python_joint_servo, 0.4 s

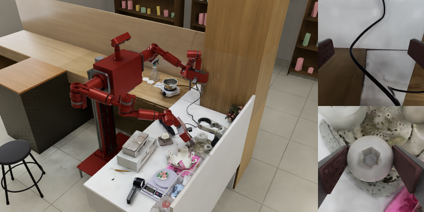R joints -10 102 -11 -29 97 43 -6, 603 -6 56, 39 40 -83, 71 -71 -1, 51. L joints -141 -65 122 -111 -62 133 33, 401 409 166, 0 -2 -100, -100 -3 0, 94. Camera 1216 -1296 1299, -46 68 -56, 83 56 0
right.servo_j([-0.170, 1.774, -0.188, -0.506, 1.691, 0.756, -0.097])
right.gripper.move(0.051)
left.servo_j([-2.454, -1.130, 2.123, -1.943, -1.081, 2.318, 0.569])
left.gripper.move(0.094)

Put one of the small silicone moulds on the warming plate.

right.servo_j([-0.113, 1.728, -0.213, -0.615, 1.688, 0.770, -0.012])
right.gripper.move(0.041)
